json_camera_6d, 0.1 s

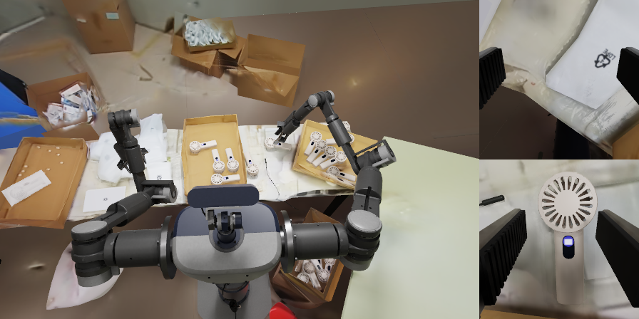R 189 -110 1457, -36 40 84, 18 -86 48, 49. L -476 36 1327, -3 55 84, 73 -56 39, 74. Camera 1318, 0 -49 -87
{"right": {"position": [0.189, -0.110, 1.457], "rotation": [-0.918, -0.320, -0.236, 0.176, -0.859, 0.481], "gripper": 0.049}, "left": {"position": [-0.476, 0.036, 1.327], "rotation": [-0.683, -0.622, 0.384, 0.730, -0.561, 0.390], "gripper": 0.074}}

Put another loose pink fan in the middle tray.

{"right": {"position": [0.225, -0.103, 1.479], "rotation": [-0.927, -0.274, -0.256, 0.119, -0.862, 0.492], "gripper": 0.051}, "left": {"position": [-0.476, 0.037, 1.327], "rotation": [-0.683, -0.621, 0.384, 0.729, -0.562, 0.390], "gripper": 0.074}}
